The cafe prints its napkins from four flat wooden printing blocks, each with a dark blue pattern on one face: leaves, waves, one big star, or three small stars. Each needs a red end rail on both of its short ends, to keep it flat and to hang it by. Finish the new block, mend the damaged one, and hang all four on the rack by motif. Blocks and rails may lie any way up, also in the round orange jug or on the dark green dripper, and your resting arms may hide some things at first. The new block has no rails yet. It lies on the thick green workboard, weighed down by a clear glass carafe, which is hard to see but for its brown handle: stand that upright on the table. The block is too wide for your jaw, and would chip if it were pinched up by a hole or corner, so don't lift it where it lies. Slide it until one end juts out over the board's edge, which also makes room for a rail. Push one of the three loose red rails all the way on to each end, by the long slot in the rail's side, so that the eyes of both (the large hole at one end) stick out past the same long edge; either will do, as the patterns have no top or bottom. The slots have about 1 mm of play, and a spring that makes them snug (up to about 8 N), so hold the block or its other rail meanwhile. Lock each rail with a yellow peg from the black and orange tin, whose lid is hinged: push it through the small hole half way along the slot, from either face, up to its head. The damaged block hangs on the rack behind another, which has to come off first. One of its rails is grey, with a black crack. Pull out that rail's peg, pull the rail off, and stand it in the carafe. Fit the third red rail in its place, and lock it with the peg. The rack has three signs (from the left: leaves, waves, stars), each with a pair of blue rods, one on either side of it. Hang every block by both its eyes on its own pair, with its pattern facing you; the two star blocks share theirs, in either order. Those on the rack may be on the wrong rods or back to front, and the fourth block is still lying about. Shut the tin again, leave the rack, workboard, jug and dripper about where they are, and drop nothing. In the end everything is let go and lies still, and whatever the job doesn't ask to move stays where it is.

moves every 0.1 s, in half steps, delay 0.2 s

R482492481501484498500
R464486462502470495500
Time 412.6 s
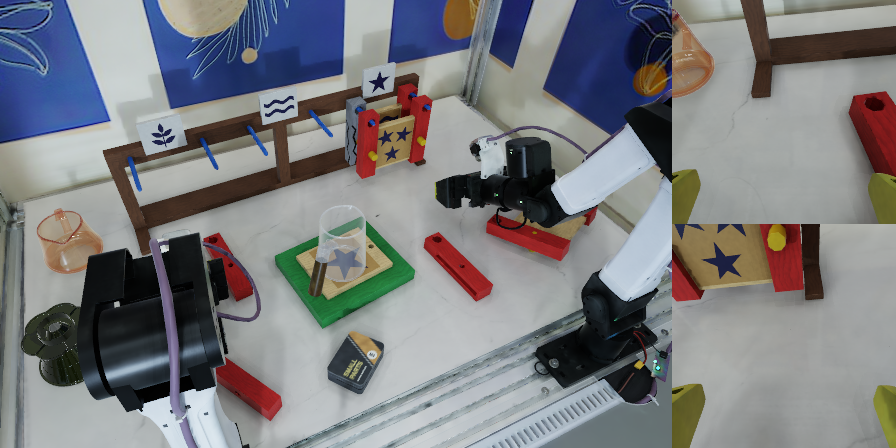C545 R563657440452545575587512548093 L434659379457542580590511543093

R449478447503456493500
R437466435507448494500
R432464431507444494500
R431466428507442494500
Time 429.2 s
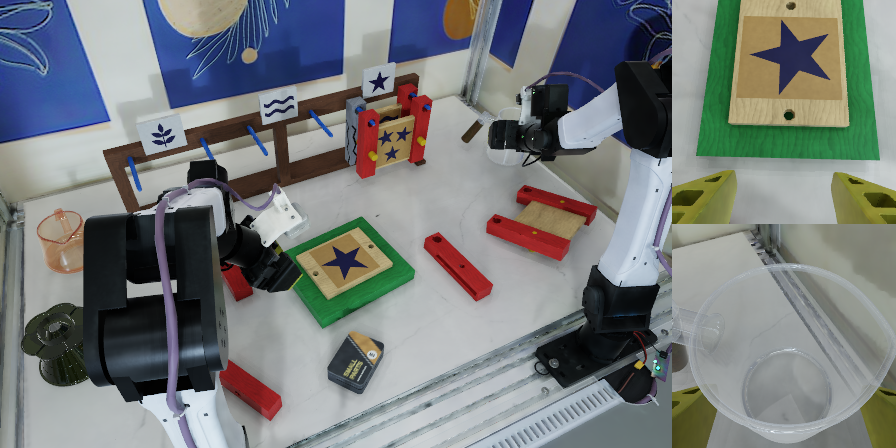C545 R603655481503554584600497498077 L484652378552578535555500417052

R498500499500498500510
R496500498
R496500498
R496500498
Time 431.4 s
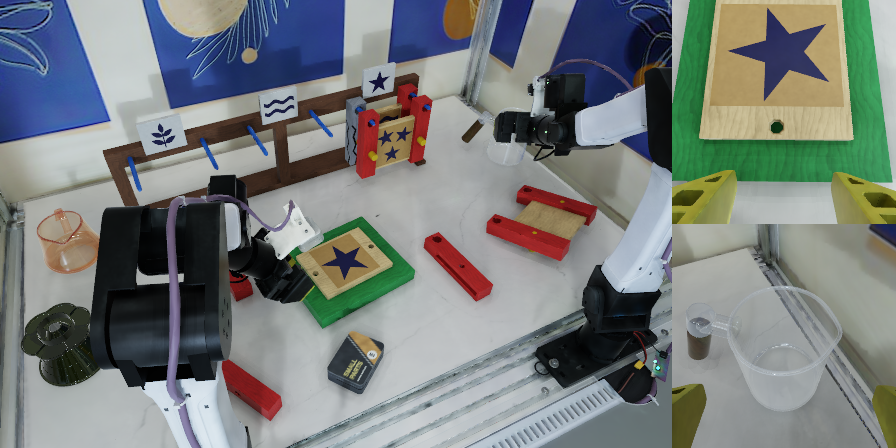C545 R604644473503552585600497498092 L489660378553578534554501416052

R452480411468486493482 L505526513
R451484408465486491487 L503522512
R467490431471490492493 L502520510
R469488432472490490487 L503520508
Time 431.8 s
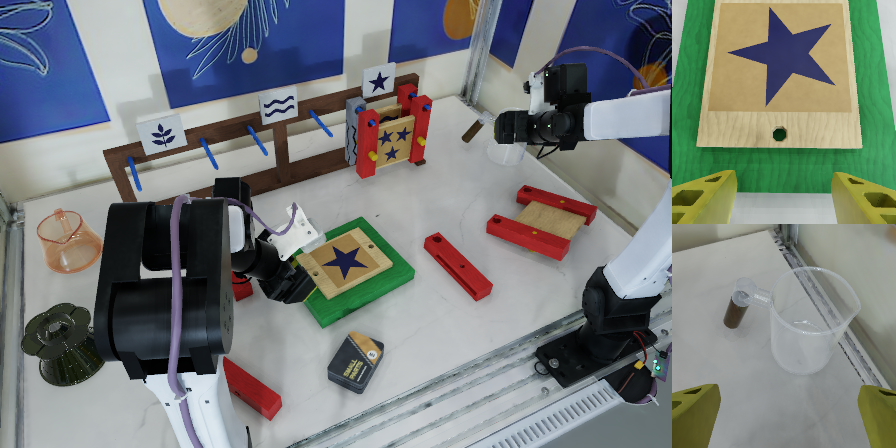C545 R597640462498560580600496505073 L490661379552578535554501416052

R467488426470490489488 L503522508
R467482431474490489494 L502518505
R466482428474490489500 L500510504
R469490421473492488500 L500502504
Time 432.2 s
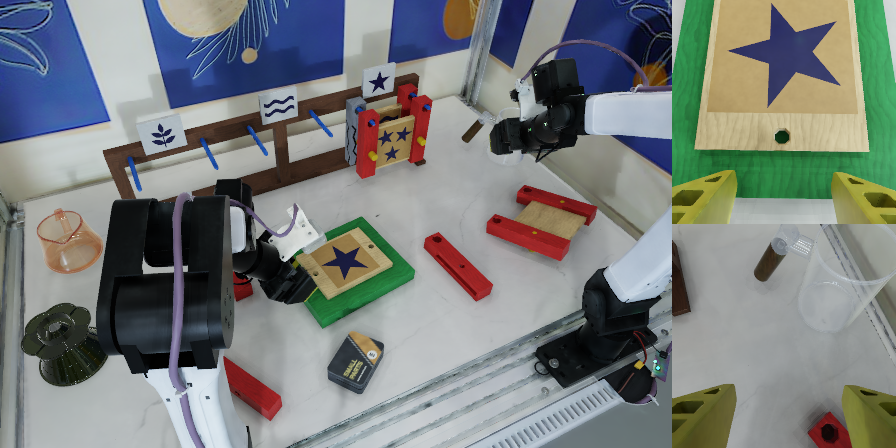C545 R590641452494572569599495515058 L490663380552578534554500416052

R470494419471492487500
R469498417470492489500
R472500415470494489500
R473502418470494489500
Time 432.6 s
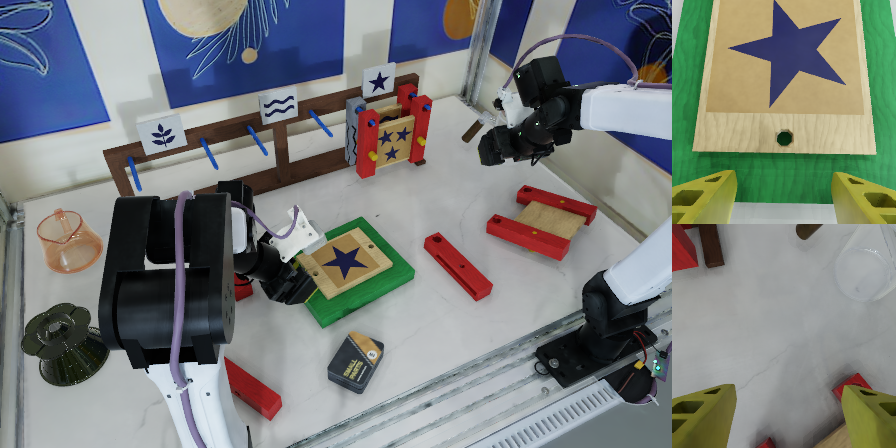C545 R582642442491581558597493525058 L490664380552578534555500416052

R472506415471494487500
R472508415471494487500
R473512416471494487500
R475516417469494486500
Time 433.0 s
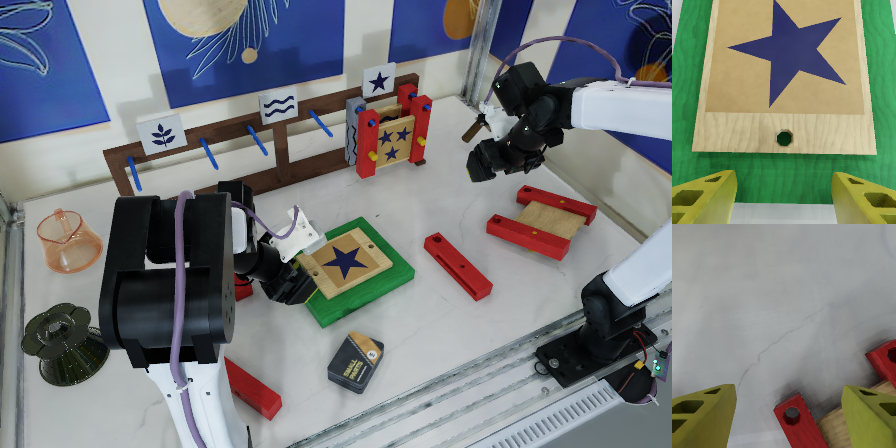C545 R575645431490589545594494534058 L490664380552578534555500416052

R473520416467494486500
R473524418467494486500
R470526413465492485500
R470526413463492486500
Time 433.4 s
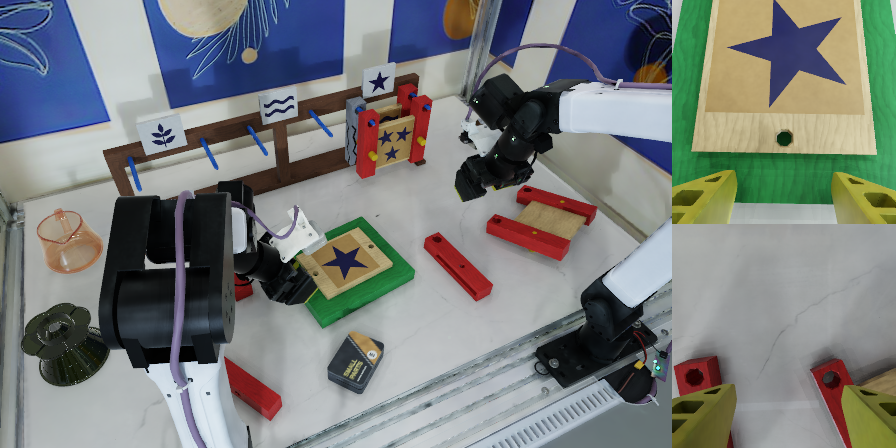C545 R568648420490594533591494542058 L490664380552578534555500416052

R472522415464492487500
R483514434472498490500
R490510439474500489500
R494506445476500490500
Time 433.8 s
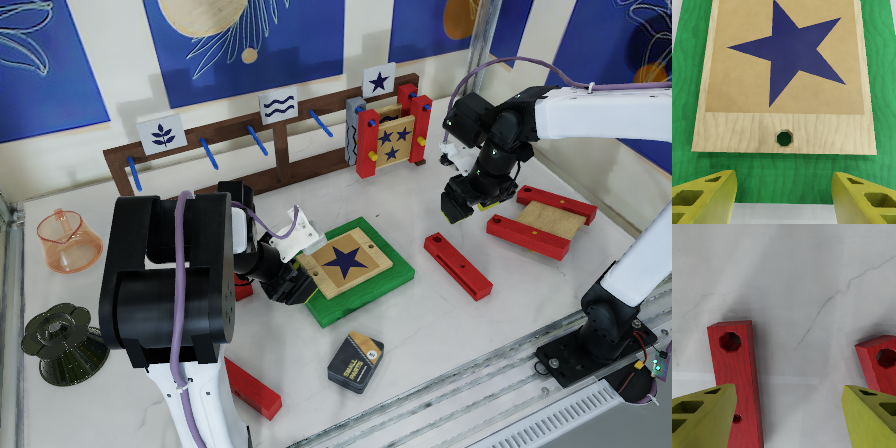C545 R561653410493598520587496550058 L490664380552578534555500416051

R492506444476498490500
R495506447477498488500
R499502454479500489500
R501502459481500489500
